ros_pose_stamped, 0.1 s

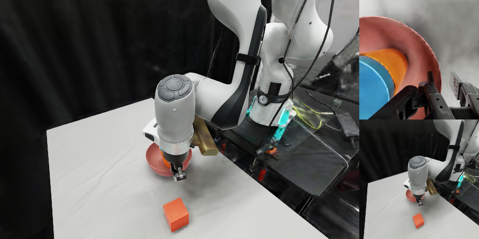R 515 35 55, -7 -18 -98, 27 94 -19, 28. Camera 698 369 528, -43 -70 -56, -84 54 -3
pose: {position: {x: 0.5150, y: 0.0351, z: 0.0548}, orientation: {x: -0.141, y: -0.986, z: 0.092, w: 0.020}}
gripper: {position: 0.0279}

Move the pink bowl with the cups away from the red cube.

pose: {position: {x: 0.5158, y: 0.0311, z: 0.0558}, orientation: {x: -0.140, y: -0.985, z: 0.100, w: 0.014}}
gripper: {position: 0.0256}
